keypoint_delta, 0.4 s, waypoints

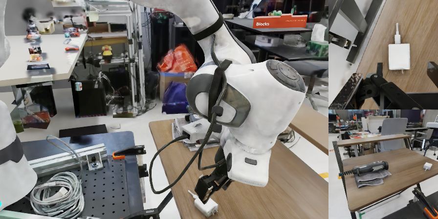R 118 444 447, -19 95 26, 80 0 59, 68. Camera 497, 0 44 90, 100 0 0

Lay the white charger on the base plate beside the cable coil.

R487555513504499504497499499
